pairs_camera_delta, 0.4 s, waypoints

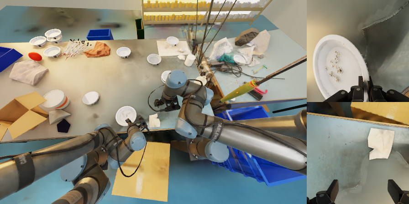R 77 26 622, -5 41 91, -97 18 -14, 87. L -183 171 693, -35 -6 94, 49 84 24, 9. Camera 757, 5 -40 -91

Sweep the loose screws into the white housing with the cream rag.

R: position x=+0 y=+0 z=+0 rotation rx=+0.0 ry=+0.0 rz=-0.1 grip=+1 | L: position x=+0 y=+2 z=+4 rotation rx=-0.2 ry=-0.1 rz=-0.1 grip=-9
